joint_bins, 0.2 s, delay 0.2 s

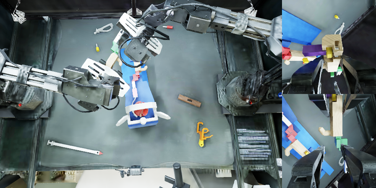R joints -19 6 -4 20 56 -90, 99 29 259, -10 59 -80, 43 75 50, 28. L joints -12 13 -6 35 101 115, 50 89 230, 62 16 -77, 42 76 49, 25. Camera -198 -18 812, 25 -1 -97, -2 -100 1

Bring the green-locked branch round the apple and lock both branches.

128 128 128 128 128 128 125 128 129 128 128 129 128 0
